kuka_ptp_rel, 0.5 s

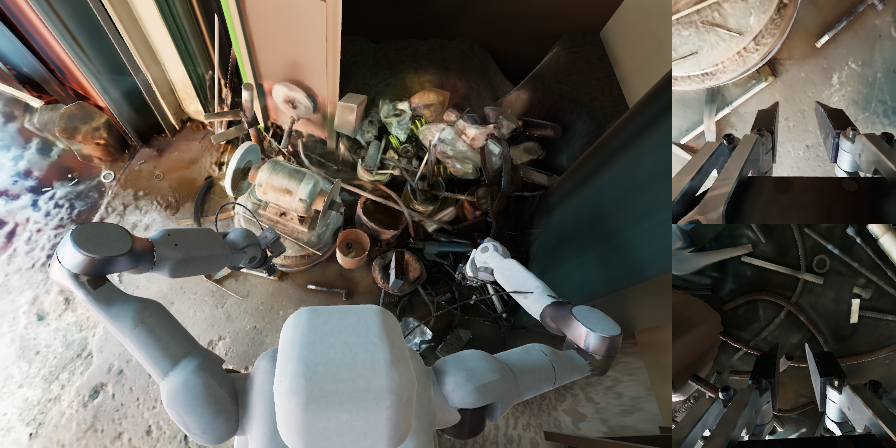R joints -22 22 -50 79 133 -32 38, 369 -461 122, 3 1 -100, -49 -87 -2, 22. L joints -47 -47 119 -111 -102 33 -10, 389 190 269, 11 -13 -99, -76 -65 0, 29. Camera 10 18 1503, 39 -3 -92, -3 -100 2

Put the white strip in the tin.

R: PTP_REL {A1 0.73, A2 1.61, A3 -6.06, A4 -8.26, A5 -3.55, A6 -0.52, A7 -8.83}
R: GRIP(22.0)
L: GRIP(30.1)
